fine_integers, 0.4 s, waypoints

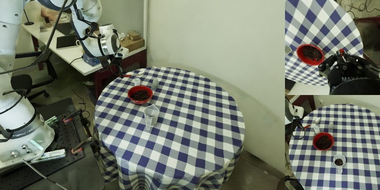R 536 237 102, 14 -5 -99, 14 99 -3, 17. Camera 194 -562 672, 41 64 -65, 84 -54 0
53609,23687,10154,2128,29909,-559,1739

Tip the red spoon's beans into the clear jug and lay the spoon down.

54944,26442,5432,1806,29543,-146,4
